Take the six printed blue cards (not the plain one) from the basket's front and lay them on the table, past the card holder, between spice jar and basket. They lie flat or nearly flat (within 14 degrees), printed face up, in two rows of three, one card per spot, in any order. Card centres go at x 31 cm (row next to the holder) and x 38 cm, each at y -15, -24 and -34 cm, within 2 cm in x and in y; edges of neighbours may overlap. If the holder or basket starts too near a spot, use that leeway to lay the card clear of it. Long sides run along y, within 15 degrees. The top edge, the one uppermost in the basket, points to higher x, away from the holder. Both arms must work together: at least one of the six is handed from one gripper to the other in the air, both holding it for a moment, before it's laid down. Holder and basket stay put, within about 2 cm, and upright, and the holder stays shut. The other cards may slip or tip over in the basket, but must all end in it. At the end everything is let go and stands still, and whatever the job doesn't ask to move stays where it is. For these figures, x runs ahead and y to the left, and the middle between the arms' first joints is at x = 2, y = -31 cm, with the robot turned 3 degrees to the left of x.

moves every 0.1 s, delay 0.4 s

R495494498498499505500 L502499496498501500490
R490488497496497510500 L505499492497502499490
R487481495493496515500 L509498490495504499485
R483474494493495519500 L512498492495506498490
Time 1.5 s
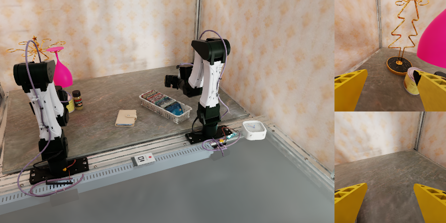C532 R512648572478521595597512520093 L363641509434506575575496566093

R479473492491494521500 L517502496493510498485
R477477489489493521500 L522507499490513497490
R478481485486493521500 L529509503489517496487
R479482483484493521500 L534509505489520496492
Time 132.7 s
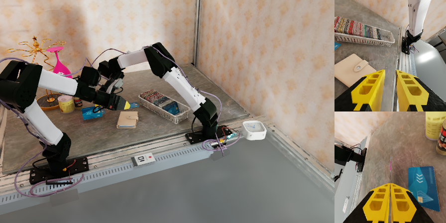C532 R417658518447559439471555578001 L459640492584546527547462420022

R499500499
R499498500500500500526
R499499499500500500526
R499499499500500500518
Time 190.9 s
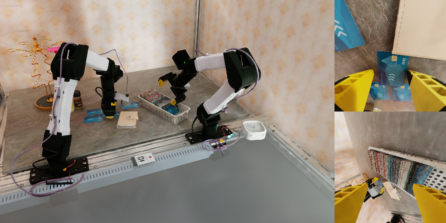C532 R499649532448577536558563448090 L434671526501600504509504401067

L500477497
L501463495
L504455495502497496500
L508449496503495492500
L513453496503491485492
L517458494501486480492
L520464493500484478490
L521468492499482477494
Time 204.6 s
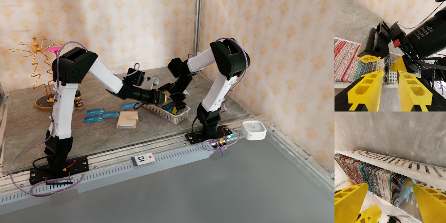C532 R500663530458588521565545439090 L495651524575545548565462434027

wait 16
L499503498499500500495
L499506496499500501495
L499506496
L497508495499500501495
L497510494498500502500
L497509494
L498506495
L499506495
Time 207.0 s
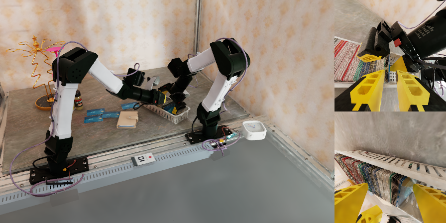C532 R500663530458588521565545439090 L495651524575546548565462434022

L499503497
L500500500
hold
hold
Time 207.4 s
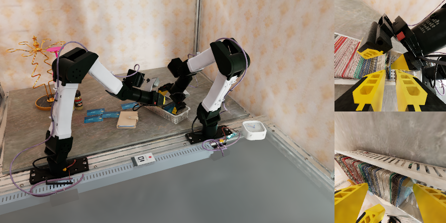C532 R500663530458588521565545439090 L494653524574547548566462435019

hold
hold
hold
L500498500
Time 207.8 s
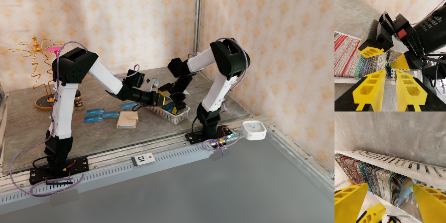C532 R500663530458588521565545439090 L494653523574548547566462435019

L501498500
L501498500
L500498501
L500498501
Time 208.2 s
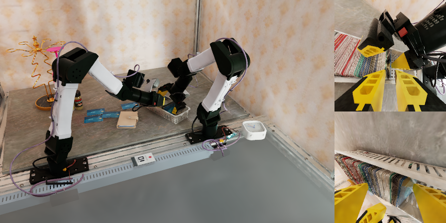C532 R500663530458588521565545439090 L494654523574548547566462435019

L500498501
L501498500
L501498500
R500499500 L501500500
R499497501 L500503500500500500500
R499492502502500502495 L500503499
R498487503504500503495 L500504499
R497484503506500504494 L500502499
R497485503506500504500 L501502499
R498487503505500503495 L501502499
R498489503504500503500 L501502499
R498489503504500503493
R497488503504500503494
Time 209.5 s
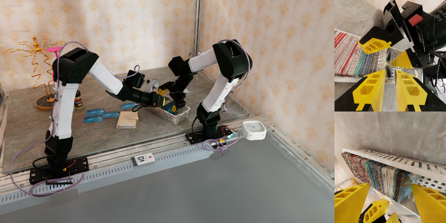C532 R500660531456586525564549441084 L494654523574549547566462435019

R497488503504500503492
R497488504505500504494
R497493503503500502495 L501499499
R498497503501500501500 L500498499
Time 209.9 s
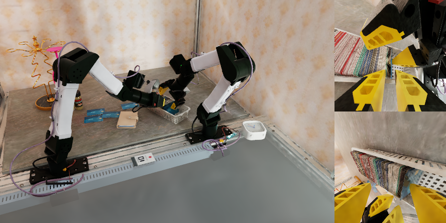C532 R500657531454584528562553443076 L494655523574549547566462435019

R498500503 L500498499500500500482
R498500503 L500498499500500500482
R498500503 L500499499500500500494
R498500503
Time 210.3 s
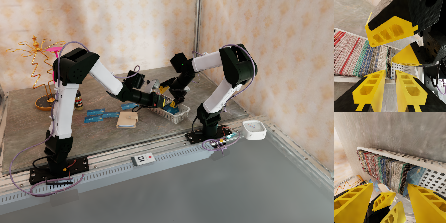C532 R499654531452582530561556444068 L494655523574549547566462435019

R497500503
R497500502
R497500503500500500495
R498500503500500500495
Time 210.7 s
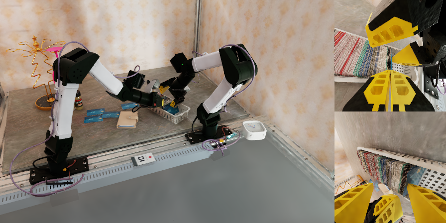C532 R499654531452582530561556444068 L494655523574549547566462435000

R498500503
R497499504
R497499504
R497499504
R499501502500500500500
R500503500498500499500
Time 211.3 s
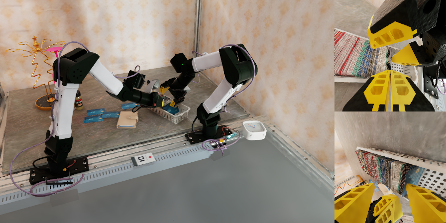C532 R500655531452583530561556444064 L494655523574549547566462435000

R501504497497500498500
R502505496497500498500
R503505496496500498514
R504506494496500497514
R504506494496500497508 L500498500
R502505495496500498500
R502504496497500498500
R502504497497500498500
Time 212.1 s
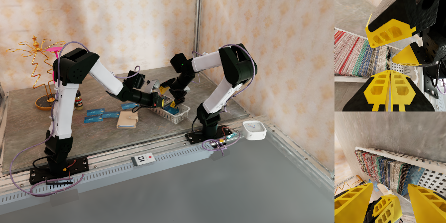C532 R500655531453583529562555444073 L494655523574549546566462435000

R502504497497500498500
R502504497497500498500
R502503497497500498500
R502503497
R501502498
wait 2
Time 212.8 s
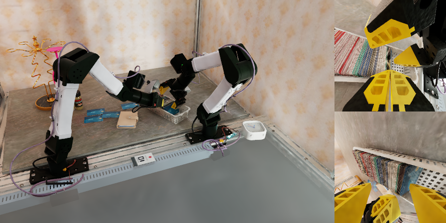C532 R500656530454584528562553443077 L494655523574549546566462435000

hold
R499501503500500500500 L500498500500500500517
R497503506 L500498500500500500517
R497506506499501500507 L500498500500500500513
R497506506500500500507 L500498500
R496505508500501500507 L500498501
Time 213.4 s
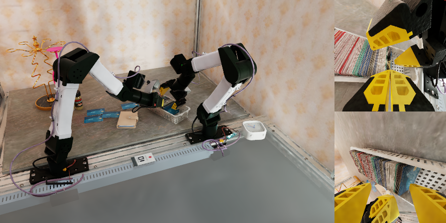C532 R501656530455585527563552442077 L494655523574549547566462435002

R496505509 L500498501
R496502509 L500498500
R496501509502501502500 L500498501
R497503509501501501500 L500498501
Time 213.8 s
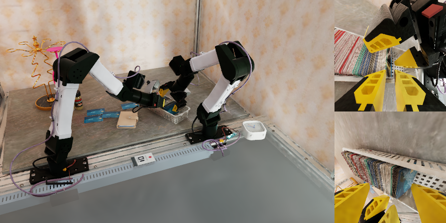C532 R501659529457587523564547440084 L494655523573549546566462436016

R497504509 L500497501
R497501509 L500498501
R496497509504501503500 L500497501
R498496506503501502500 L500497501
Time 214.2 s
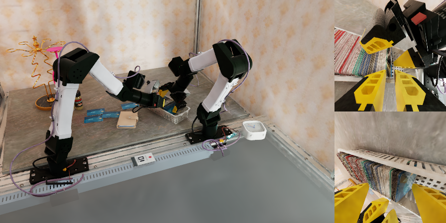C532 R501661530458588521565545439087 L494655523573550546566462436016

R500498503502501501500 L500497501
R500498503 L500497501
R500498503 L500497501
R499498503 L500497501
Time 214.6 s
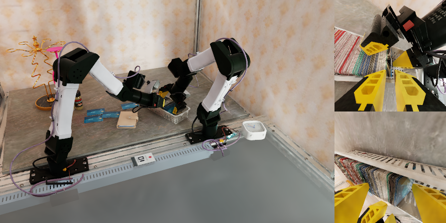C532 R501663530460589520565543438087 L494656523573550546566462436016

R499498503 L500497501
R499498503 L501497501
R499498503
R499498502
R499498502
R499498502
R499498502
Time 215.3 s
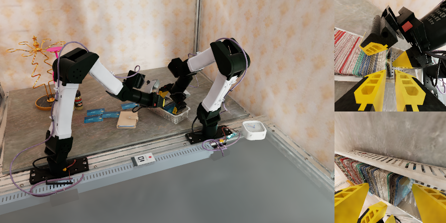C532 R501663530460589520565544438087 L494655523573550546566462436016

R499498502
R499498502
R499498502
R499499502
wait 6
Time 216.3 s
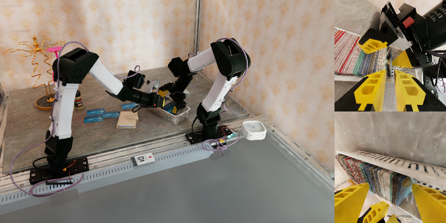C532 R500662531459588522565545439087 L494655523573550546566462436016

R501501499
hold
R501501499
hold
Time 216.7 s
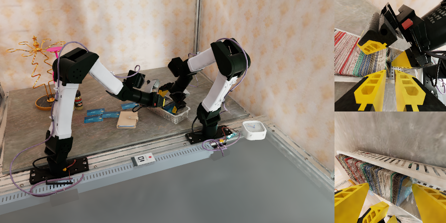C532 R500662531459588522564546439087 L494655523574549547566462435016

hold
hold
hold
hold
R501501499
R501501499
R501501499
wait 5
R500499500500500500492 L500501500500500500506
R500497501501500501492 L500501499500500500506
R499493502502500502493
R497488504505500503500
R497487504505500503495 L500501499500500500496
R496487503505500503500
R496489503504499503494
R496489503504499503500
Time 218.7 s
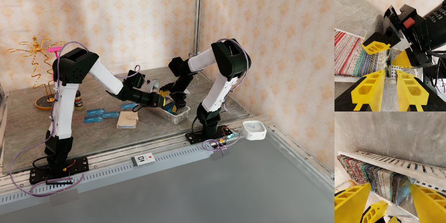C532 R501661531458588523564546438078 L494655523574549547566462435022

R496489503504499503494
R496488504505499503495
R496488504505499503493
R496488504505499503495
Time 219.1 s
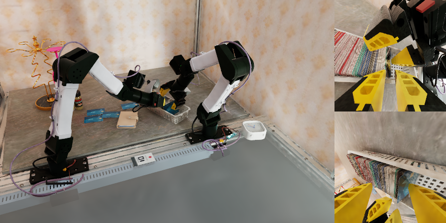C532 R501658531456586527562550440072 L494655523574549546566462435019

R496493504503499502495
R496498503501499501500
R496499503 L499501500500500500482
R497499503 L500501500500500500482
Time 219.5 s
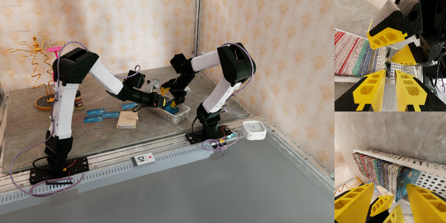C532 R501656531454584529561553442063 L494655523574549546566462435019

R496499503 L500501500500500500495
R496499503
R496499503
R496499503
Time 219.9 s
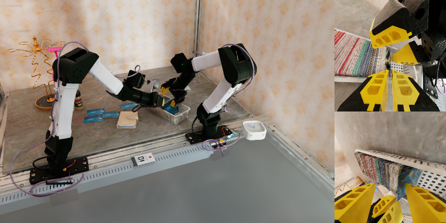C532 R501655531454584530561554442060 L494655523574549546566462435003

R496499503501499501495
R496499503501500501495
R496498503
R496498504
R496498504
R496498504
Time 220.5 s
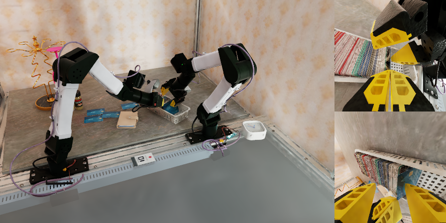C532 R501655531454584529561554442057 L494655523574549547566462435000

R497499502500499500500
R499501500
R500503497498499499500
R501503497
R502504495497500498514
R503505494496500497514
R503505494496499498508
R503505494496499498500
R503505494496499498500
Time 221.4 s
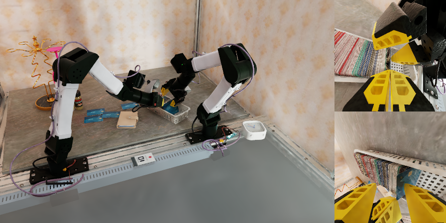C532 R501656531454584529561553442058 L494655523574549547566462435000

R502505494496499498500
R502505494496499498500
R502505494496499498500
R502504494496499498500
R502504494496499498500
R502503494497499498500
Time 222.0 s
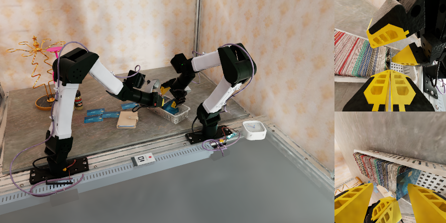C532 R501656531455584529561553442069 L494655523574549547566462435000

R502502495
R502502495
R501501495
R501501495
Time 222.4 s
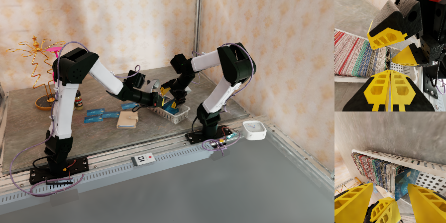C532 R501657531455585528562552441069 L494655523574549547566462435000

R501501495
R501501496
R502501496
R501501497
R501500497
R500500497
R500500497
R500500497
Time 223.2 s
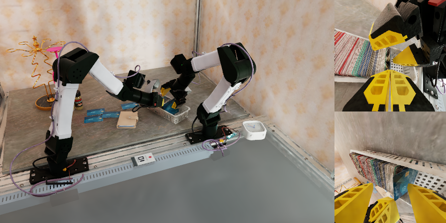C532 R501657530456585527562551440069 L494655523574549547566462435000

R500500498
R501500498
hold
hold
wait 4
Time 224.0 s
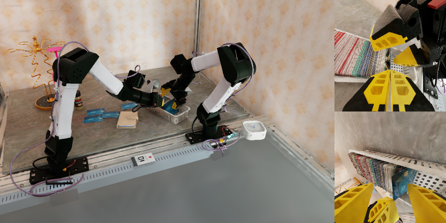C532 R502657530456586527562550440069 L494655523574549547566462435000

R498498500
R498498500
R498498501
R499493502503500502520
R499487503505500504520
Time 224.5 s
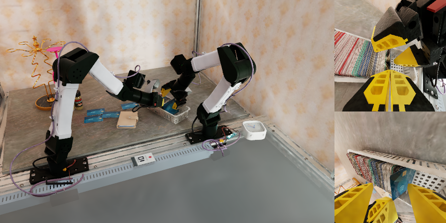C532 R502657530457586526563549440069 L494655523574549547566462435000

R498481503507500505512
R498478503509500506500
R498477503509500506500 L497490503
R498476503509500507500 L494479506
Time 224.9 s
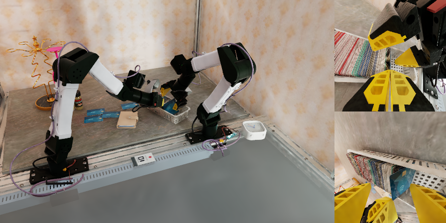C532 R502657530457586526562550440083 L494655523574549547566462435000

R498482502507500505500 L493468508501500499500
R498487502505500504500 L491457510
R499495502502500502500 L490449512
R499499502500500501500 L490447511503501499500
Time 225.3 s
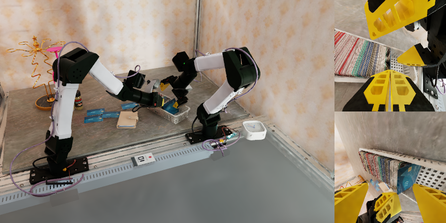C532 R502652530452582533560557444090 L494655523574549547566462435000

R499499501 L493460506502502499500
R499499501 L496472501502503500500
R499498502 L492485491500504501500
R498498502 L487489484499504501500
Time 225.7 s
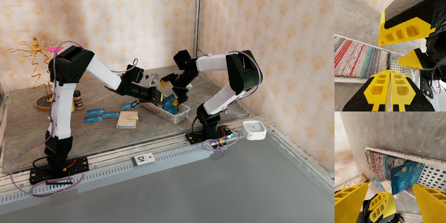C532 R502649530450579535558561446090 L492648526573549548567462437000

R498498502 L477487476499504500500
R498498502 L469487470499504500500
R498498502 L463486471499509500500
R498498502 L461485474499513500500
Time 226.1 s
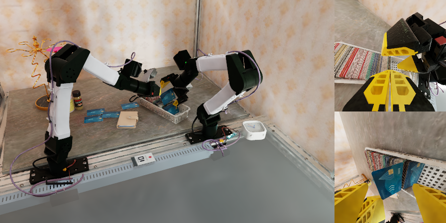C532 R502649530450579535558560446090 L491643527573548549568462437000

R498498502 L466488478498515500500
R498491503504500503500 L466490483497520500500
R497485504506500504500 L466490486495524499500
R497485504507500504500 L474490487495521499500
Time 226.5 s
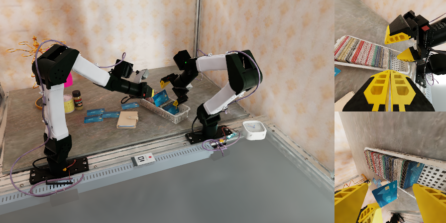C532 R502649530451580535558560446090 L481641521573548548567462436000

R497481505509500506500 L478489493495523498500
R496477506510499507500 L481496495493526498500
R495474507512499507500 L479502500491526498500
R495473508512499508500 L476504500490524498500
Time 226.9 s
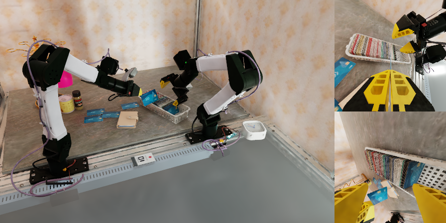C532 R501649530450579535558561446090 L468640521578549539560461430000

R494471509513499508500 L482503494490524497500
R493469509514499509500 L487499492490523496500
R493474509513499507500 L489499491490522495500
R494478508510499506500 L489500491489520495500
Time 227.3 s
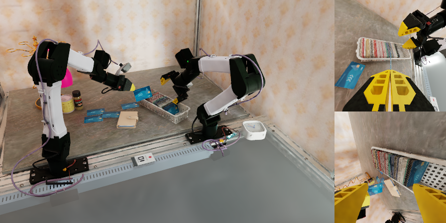C532 R501645530447575539556566450090 L461639528583550525548461421000

R495483507508499505500 L489501490488519495500
R495486506507499504500 L490501489487518494500
R495486506507499504500 L492502487486517495500
R496486506507499504500 L493503485485517495500
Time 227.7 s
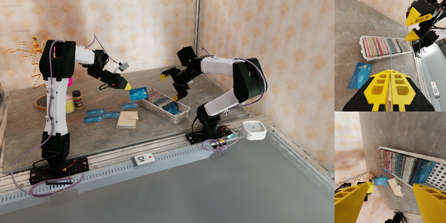C532 R501641531443570544553572454090 L456641535585552509533460414000

R496486506507499504500 L495504484485515495500
R496486506507499504500 L495506484485513496500
R496486506507499503500 L495508482485508496500
R496486506507500503500 L495507482486504497500
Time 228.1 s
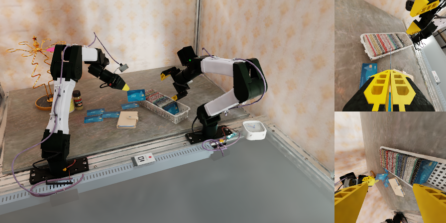C532 R501640531443569544552572455090 L454645540584553494519460410000

R496486506507500503500 L496506483487502497500
R496486506507500504500 L496503487488501497500
R497486507507500504500 L497502487488500497500
R496486507507500504500 L497503487488499498500
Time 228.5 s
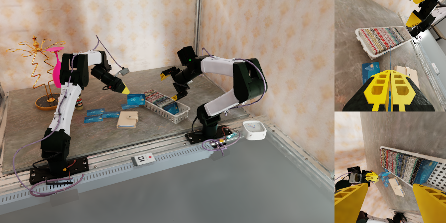C532 R501640531443569544552572455090 L454652542583552482507458410000

R496486506507500503500 L497501487489499498500
R496486506507500503500 L498502487489499498500
R496487506507500503500 L498503489490499497500
R497487507507500503500 L498503489490499497500
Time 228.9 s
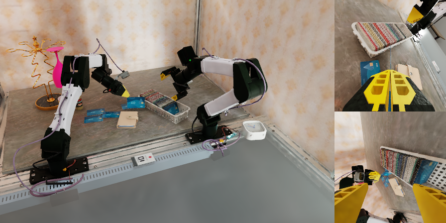C532 R501640531443569544552572455090 L454655541583552480506457410000

R497486507507500503500 L498502488489499498500
R497486507507500503500 L499502487489499499500
R496487506507500503500 L499501487489499499500
R496486506507500503500 L499501487489499499500
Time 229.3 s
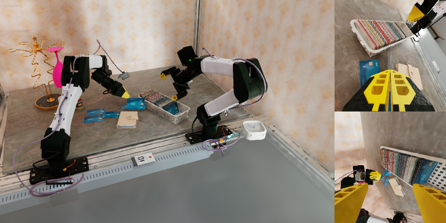C532 R501640531443569544552572455090 L454656541583552480506456410000

R496487506507500503500 L499499488489499499500
R497487507507500503500 L499498488489499498500
R497487507507500503500 L499498487489499498500
R497486507507500503500 L499498487489499498500
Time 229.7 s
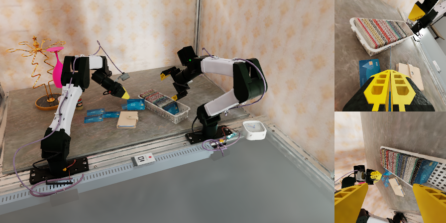C532 R501640531443569544552572455090 L454657541583552480506456410000

R496487506507500503500 L499498487489499498500
R496487506507500503500 L499498488489499498500
R496487506507500503500 L499498488489499498500
R497486507507500503500 L499497488489499498500
R497487507507500503500 L499497488489499498500
R497488506506500503500 L499497488489499498500
R497489505506500503500 L499497488489499498500
R497489505505500502500 L499497488489499498500
R497490505505500502500 L499496488490499498500
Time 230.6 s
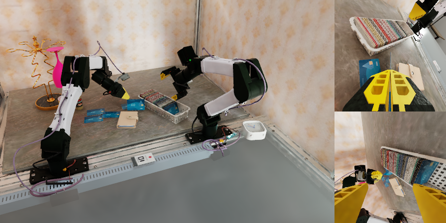C532 R500640531442568545552573456090 L454658541583552480506456410000

R498491505505500502500 L499493490492499498500
R498491505505500502500 L500492492494499498500
R498491505505500502500 L500492493494500499500
R497491504505500502500 L500492493495500499500
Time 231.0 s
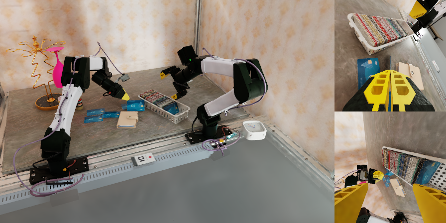C532 R500639532442567546551574456090 L453659540583552478506453412000

R497491504505500502500 L500492493495500499500
R498491504505500502500 L500492494496500499500
R498491505505500502500 L501492495496499499500
R498491505504500502500 L501492495496499499500
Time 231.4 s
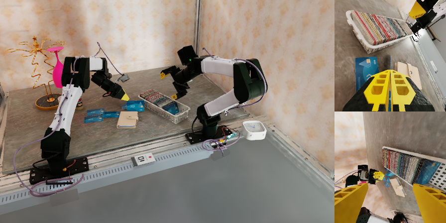C532 R500639532442567546551574456090 L453659539583551477506451413000

R498491504504500502500 L501493495496499499500
R498491504504500502500 L501493495496499499500
R498491504504500502500 L500493495496499499500
R498491504504500502500 L500493495496499499500
R497491504504500502500 L501493495496499499500
R498491504504500502500 L501493495496499499500
R498492504504500502500 L501493495496499499500
R498492504504500502500 L501493495496499499500
R498492504504500502500 L500489497499499499500
R498492503504500502500 L499485499502499500500
R498493503504500501500 L499487498500498501500
R498493503504500501500 L499487497499498501500
R499493503504500501500 L500488497499498501500
